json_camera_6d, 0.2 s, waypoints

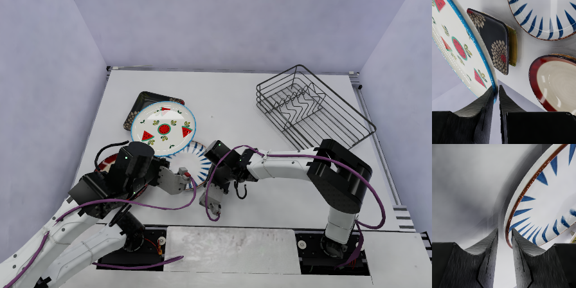R -14 102 910, -47 33 82, -83 -48 -28, 16. L -192 33 751, 25 -28 93, -22 92 34, 6. Camera 851, 0 -52 -85
{"right": {"position": [-0.014, 0.102, 0.910], "rotation": [-0.305, 0.809, -0.502, -0.830, -0.484, -0.276], "gripper": 0.016}, "left": {"position": [-0.192, 0.033, 0.751], "rotation": [0.942, 0.289, -0.171, -0.220, 0.916, 0.336], "gripper": 0.006}}

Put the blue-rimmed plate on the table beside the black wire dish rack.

{"right": {"position": [-0.014, 0.102, 0.912], "rotation": [-0.307, 0.811, -0.498, -0.828, -0.486, -0.281], "gripper": 0.013}, "left": {"position": [-0.192, 0.033, 0.751], "rotation": [0.942, 0.289, -0.171, -0.220, 0.916, 0.336], "gripper": 0.000}}
